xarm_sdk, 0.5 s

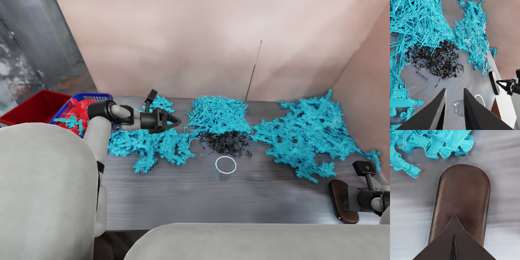R 349 -432 37, 52 -4 -85, -8 -100 0, 0. L 562 126 164, 34 -86 -39, -38 -50 78, 18. Base. Camera 64 59 642, 69 0 -72, 1 -100 0
right.set_servo_cartesian([349.1, -431.9, 37.3, -180.0, -31.6, -4.8])
right.set_gripper_position(0)
left.set_servo_cartesian([561.9, 126.2, 163.7, 116.4, -29.8, 7.7])
left.set_gripper_position(173)
base.move(0.0, 0.0, 0.0)

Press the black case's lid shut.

right.set_servo_cartesian([309.8, -434.5, 97.8, -180.8, -31.3, -5.7])
right.set_gripper_position(373)
left.set_servo_cartesian([561.8, 126.2, 163.6, 116.4, -29.8, 7.7])
left.set_gripper_position(188)
